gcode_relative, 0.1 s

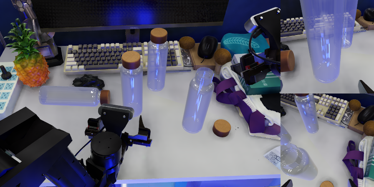R 387 -232 261, 71 32 -63, 41 -91 -1, 63. L 403 54 82, 95 -28 -16, -29 -96 -3, 87. Camera -25 56 625, 69 -8 -72, -11 -99 0

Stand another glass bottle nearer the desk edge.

T1 G91 G1 X0.0 Y0.0 Z0.0 A0.0 B0.0 C0.0 S63.8
T2 G91 G1 X0.2 Y-0.1 Z0.3 A0.1 B0.2 C0.0 S87.6
